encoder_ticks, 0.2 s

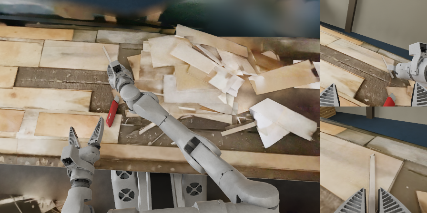R joints -42 8 -44 -71 30 -39 -28, 667 192 25, 75 32 -58, 39 -92 0, 20. L joints 142 -18 -10 -167 -17 31 -11, 344 272 177, 92 3 -40, 16 -94 29, 119. Camera 86 14 1151, 30 -3 -95, -7 -100 1
1572,2137,1548,1241,2392,1604,1729,20,3663,1845,1933,152,1856,2397,1927,119

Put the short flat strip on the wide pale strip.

1568,2132,1550,1222,2396,1592,1724,20,3663,1845,1933,152,1856,2397,1927,119
